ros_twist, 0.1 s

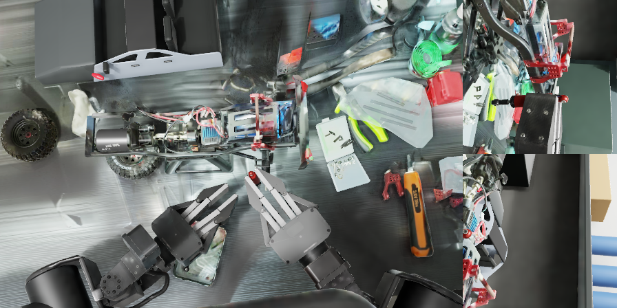R 263 -30 175, 86 51 0, 51 -86 8, 11. L 257 23 99, 58 -81 -14, -81 -59 7, 16. Camera 144 -24 852, 24 4 -97, -10 -99 -7

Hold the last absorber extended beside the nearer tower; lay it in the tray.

right_twist: {linear: {x: -0.013, y: 0.005, z: -0.005}, angular: {x: -0.15, y: 0.03, z: 0.15}}
right_gripper: {position: 0.000}
left_twist: {linear: {x: -0.013, y: 0.062, z: 0.003}, angular: {x: 0.07, y: 0.02, z: 0.09}}
left_gripper: {position: 0.016}
